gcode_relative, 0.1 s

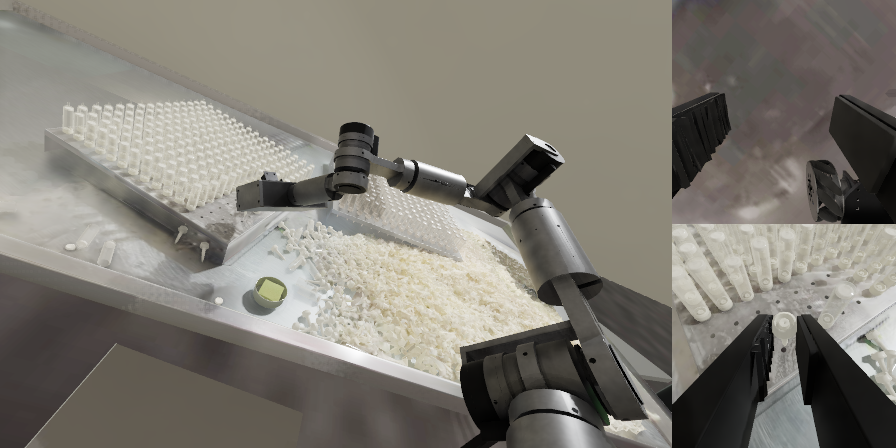R 793 -384 110, 73 -5 -68, -8 -100 -1, 17. L 448 444 -427, 31 0 -95, -3 -100 -1, 72. Base. Head -46 41. Camera 322 -22 478, 50 -72 -49, -59 -69 41

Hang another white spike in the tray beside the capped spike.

T1 G91 G1 X0.2 Y-0.2 Z-1.4 A0.0 B0.0 C0.0 S10.9
